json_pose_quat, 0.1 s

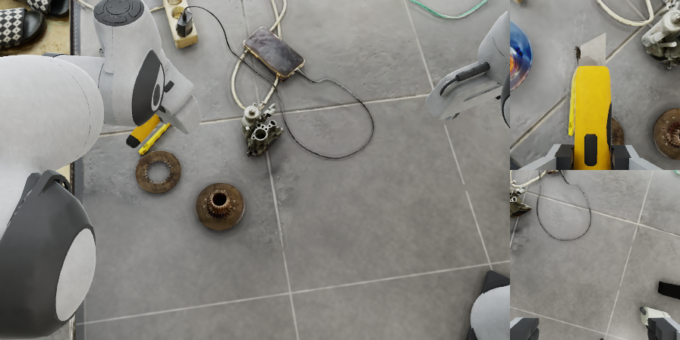R 325 -308 324, 0 0 -100, 22 -97 0, 78. L 494 199 166, -1 0 -100, -73 -69 1, 25. Camera 4 106 994, 38 -7 -92, -19 -98 0
{"right": {"position": [0.325, -0.308, 0.324], "rotation": [0.001, 0.994, 0.113, 0.002], "gripper": 0.078}, "left": {"position": [0.494, 0.199, 0.166], "rotation": [0.005, 0.918, -0.397, -0.006], "gripper": 0.025}}

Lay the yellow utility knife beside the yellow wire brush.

{"left": {"position": [0.517, 0.225, 0.146], "rotation": [-0.001, 0.910, -0.415, 0.001], "gripper": 0.000}}
